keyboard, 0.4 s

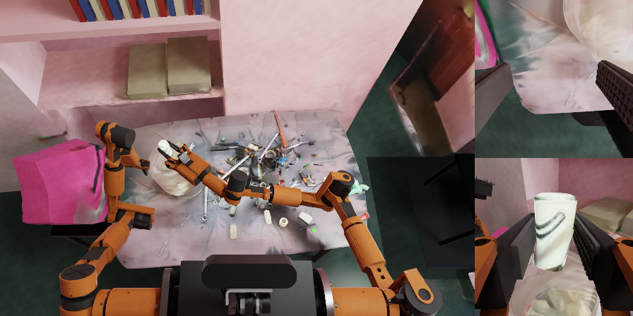R -249 1072 553, -74 21 64, 66 0 75, 32. L -371 1162 493, 2 100 1, 100 -2 4, 72. Camera 1453, 0 90 43, 100 0 0

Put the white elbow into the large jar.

R> a1 f13 w1 x32
